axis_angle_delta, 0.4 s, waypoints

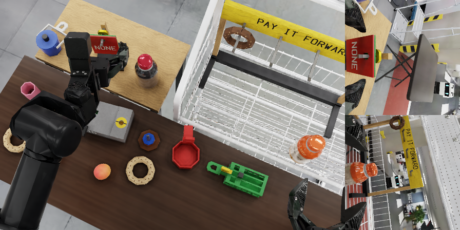R 434 -185 141, 98 21 5, 21 -96 -18, 94. L 553 440 110, 82 29 -50, 34 -94 0, 88. Camera 190 89 985, 27 12 -96, 40 -92 0

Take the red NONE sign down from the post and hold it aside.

left position: 0.4 0.1 -0.1; rotation: -0.44 0.87 0.21 0.1; gripper: 5.8
